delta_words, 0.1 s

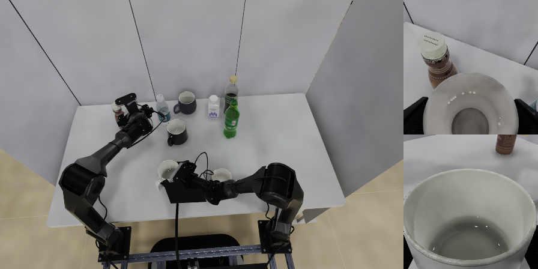R -134 882 381, -79 37 48, 52 -1 86, 90. L -291 801 613, -38 63 67, 88 1 48, 73. Camera 975, -1 84 54, 100 1 0

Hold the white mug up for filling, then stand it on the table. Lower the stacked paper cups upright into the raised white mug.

R left 14 up 40 near 2 tipaway 1 ccw 7 tipleft 4 close 30 L right 15 up 33 near 28 cw 8 close 2
